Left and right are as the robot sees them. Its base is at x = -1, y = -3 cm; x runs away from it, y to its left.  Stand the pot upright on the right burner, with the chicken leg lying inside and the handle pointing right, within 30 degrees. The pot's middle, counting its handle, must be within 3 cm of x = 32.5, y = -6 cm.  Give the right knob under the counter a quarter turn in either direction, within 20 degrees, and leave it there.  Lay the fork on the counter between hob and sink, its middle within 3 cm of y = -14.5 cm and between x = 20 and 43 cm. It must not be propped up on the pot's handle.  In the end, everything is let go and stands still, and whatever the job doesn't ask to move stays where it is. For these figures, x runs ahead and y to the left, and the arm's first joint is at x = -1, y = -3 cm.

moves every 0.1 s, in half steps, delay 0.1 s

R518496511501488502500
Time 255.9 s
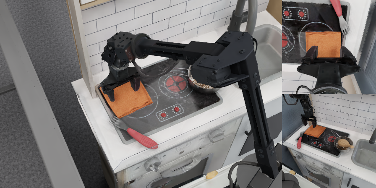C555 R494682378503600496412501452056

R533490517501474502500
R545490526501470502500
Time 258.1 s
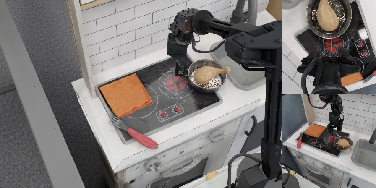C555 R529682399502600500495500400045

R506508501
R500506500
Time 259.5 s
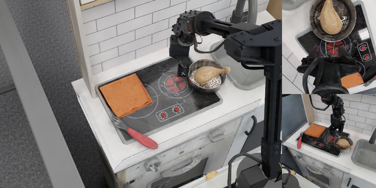C555 R530686400502600500496500400045

R498528494
R496512498500500500460
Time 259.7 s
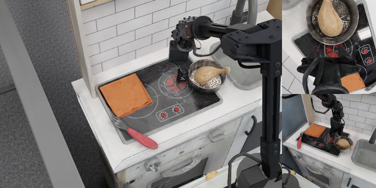C555 R530689400503600500496500400045

R496504498500500500460
R496500498500500500470
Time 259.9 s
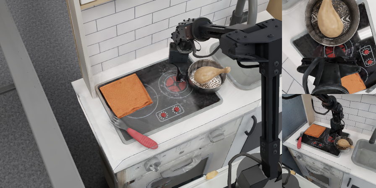C555 R530690400503600499496500400023

R496500498500500500479
R496500498500500500479
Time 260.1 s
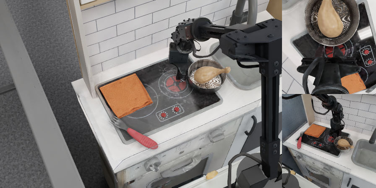C555 R530690400503600499496500400023

R496500498500500500479
R501468504
R504434512504502499490
R504446509
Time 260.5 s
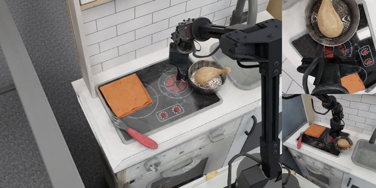C555 R531688398504600495495495400023

R500466513508502501490
R502484506
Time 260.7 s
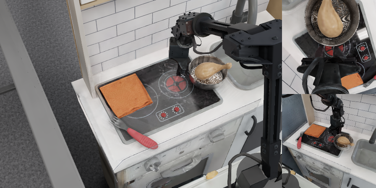C555 R530685399503600498495498400023

R505488506
R505488506
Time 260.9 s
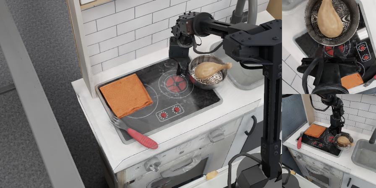C555 R530685399503600498495498400023

R502488506
R502490503
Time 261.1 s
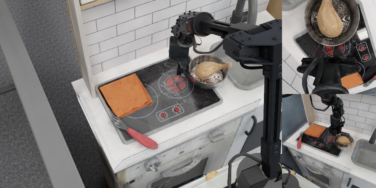C555 R530685400503600498495498400023

R502492503
R502496503
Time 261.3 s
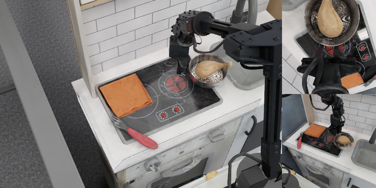C555 R530684400503600499495499400023

hold
hold
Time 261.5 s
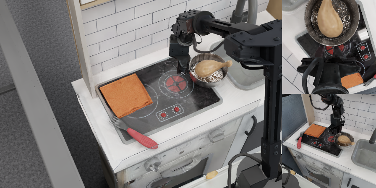C555 R530684400503600499495499400023

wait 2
R514504499498510501490
R528506497498520501490
R519506496500546503490
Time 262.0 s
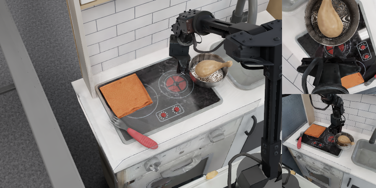C555 R531684400503600499490499400023

R512502499501570502490
R504502499501584502490
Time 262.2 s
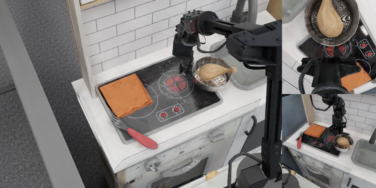C555 R533684399503600498464499407023

R500502500500592503490
R500502500500594503490
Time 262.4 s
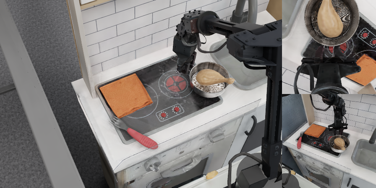C555 R533684399502600497435500424023

R500502500500594500490
R500502500500596500490
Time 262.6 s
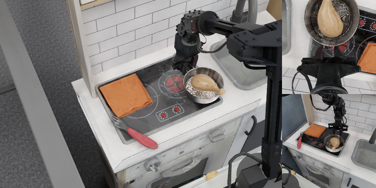C555 R533684398501600496412499453023

R502504499500594503490
R502504499500592503490
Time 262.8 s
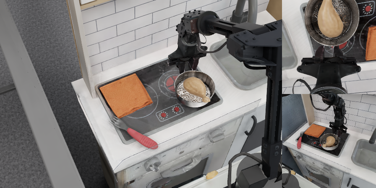C555 R533684398500600496401500487023

R502504499498594501490
R501502502500596500490
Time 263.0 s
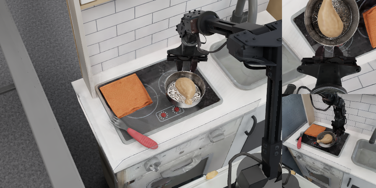C555 R533684397499600496403500523023

R503504500500594500490
R503504500500584503490
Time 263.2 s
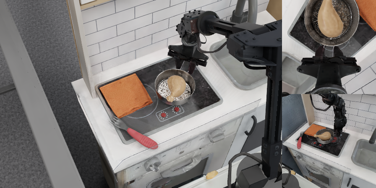C555 R533684397498600497417500556023

R503504500500572503490
R523504500498556501490
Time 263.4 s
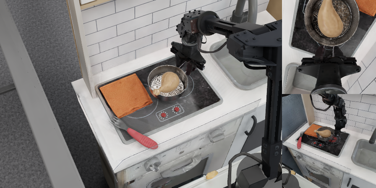C555 R532684397497600498436500577023

R542504503500540500490
R535502503500522500490
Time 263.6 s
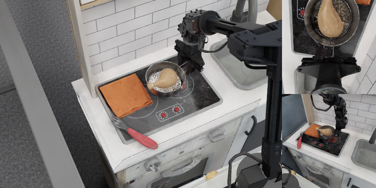C555 R535684397497600498447500585023

R531510502500520500490
R527518500498522501490
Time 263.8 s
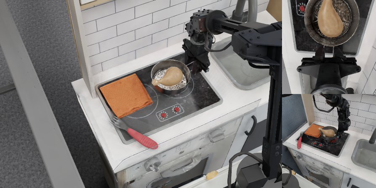C555 R538684397497600498452500588023

R527520500497520502490
R524518499498516501490
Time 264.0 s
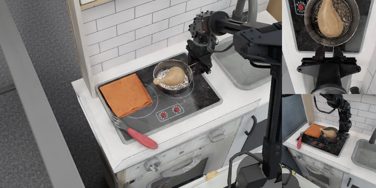C555 R540685398497600498457500590023

R519516498497512500490
R508518497497506500490
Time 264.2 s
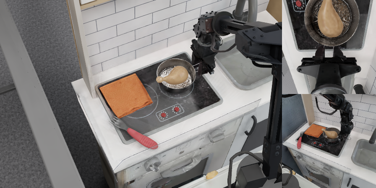C555 R542686398497600499461500592023

R502522496
R499522498
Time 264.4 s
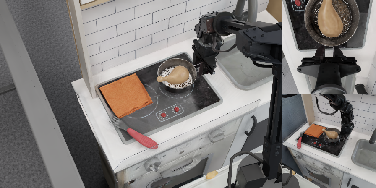C555 R542686398497600500462499592023

R499526496
R499524496
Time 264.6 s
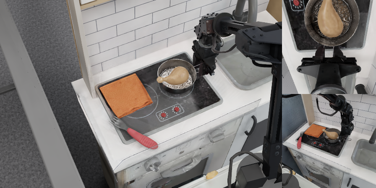C555 R542687398497600500462499592023

R498518494497500502521
R499514496497500502521
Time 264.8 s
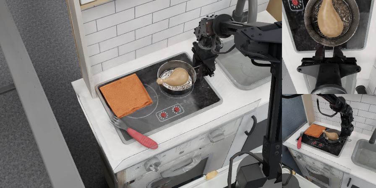C555 R542688398497600499462499593025

R499512496497500500517
R499510496
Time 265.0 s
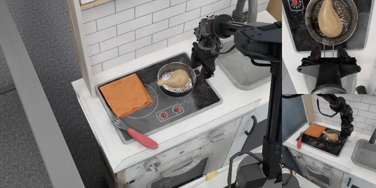C555 R542688398497600499462499593042

R499512496
R499510496
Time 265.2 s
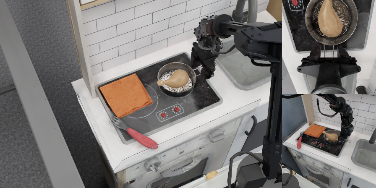C555 R542688398497600499462499593042

R499510496
R500506497
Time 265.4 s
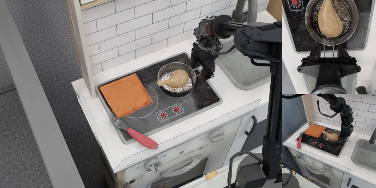C555 R542689398497600499462500593042

hold
hold
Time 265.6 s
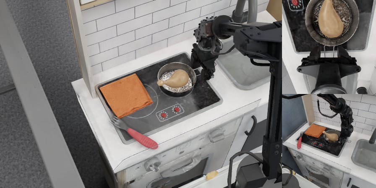C555 R542689398497600499462500593042

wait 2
R502460503503500500500
R504422509
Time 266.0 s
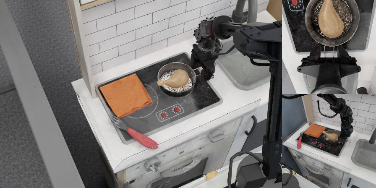C555 R542689397497600497462502593042

R485442486504510499500
R466470468510520500500
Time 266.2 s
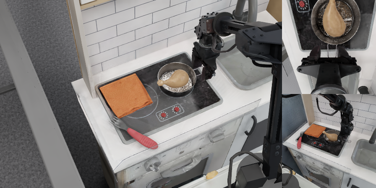C555 R542683397497600498467501594042

R467492460504516499500
R454494452502514499500
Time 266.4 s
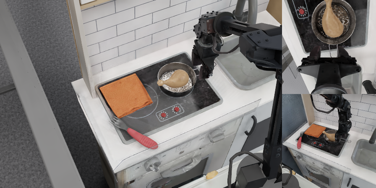C555 R538683392497600497474502597042

R451490449503522500500
R459490456503516500500
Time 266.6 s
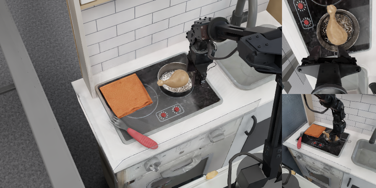C555 R534683387497600498485502599042

R458488454506516501500
R454490449506524501500
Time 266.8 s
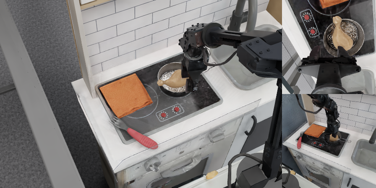C555 R531683383497600498493501600042

R459490456503514500500
R458490454503514500500
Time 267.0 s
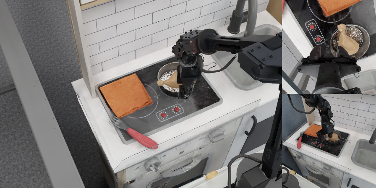C555 R526683378497600499500501600042

R455492447503522500500
R461492455504514502500
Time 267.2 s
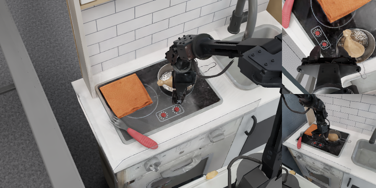C555 R522683373497600499511502599042

R458492454504514502496
R453492448503522500500
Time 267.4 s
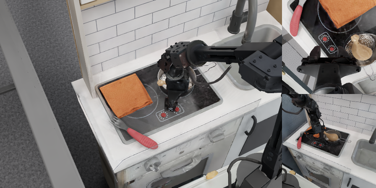C555 R519683369497600499518501598041

R458492454503516500500
R459496453503514500500
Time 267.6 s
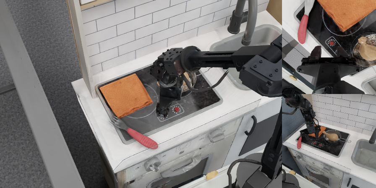C555 R514683364498600500526501597039

R461498452503518500500
R462498456503514500500
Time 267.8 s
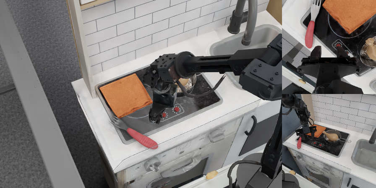C555 R511683360498600500535501594039

R474496472
R483504480503502500500
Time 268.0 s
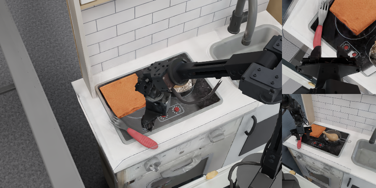C555 R508683357498600500538501593039

R485512484503506500500
R487512482502504499500
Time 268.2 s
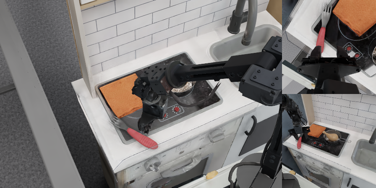C555 R506684356496600502541500591039

R490512483499502498500
R492512489500502500500
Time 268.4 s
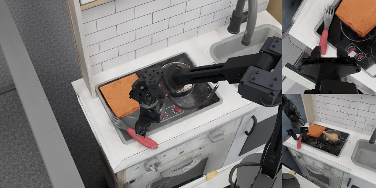C555 R505685354497600501542500591039

R492510489502504499500
R493510488
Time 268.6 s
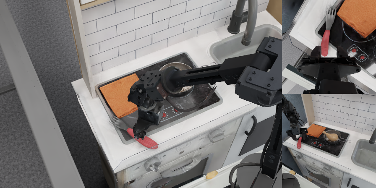C555 R504686353497600501545500590039

R493510488500502500500
R494510489
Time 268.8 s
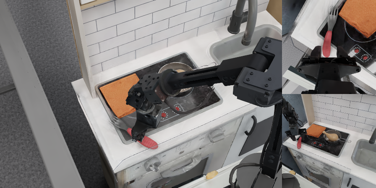C555 R504687352497600502545500589039

R495504494
R498502497
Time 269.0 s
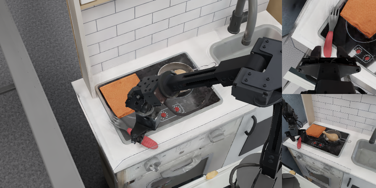C555 R503687352497600502545500589039

hold
hold
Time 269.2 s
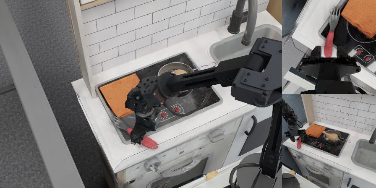C555 R503687352497600502545500589039

R500520500
R500540497
R506532495
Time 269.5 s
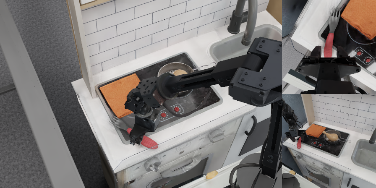C555 R503691352496600502545500589039

R505522496
R499518498
